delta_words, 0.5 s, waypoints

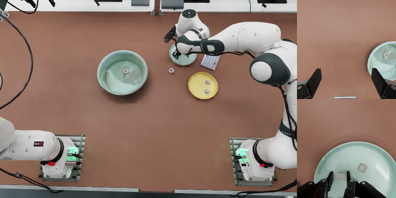R 189 1019 664, 0 100 -1, 61 1 79, 33. L -480 621 671, 5 100 3, 100 -5 0, 89. Camera 1038, -1 94 33, 100 1 0

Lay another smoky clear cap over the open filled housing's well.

R right 1 up 2 tipaway 0 close 30
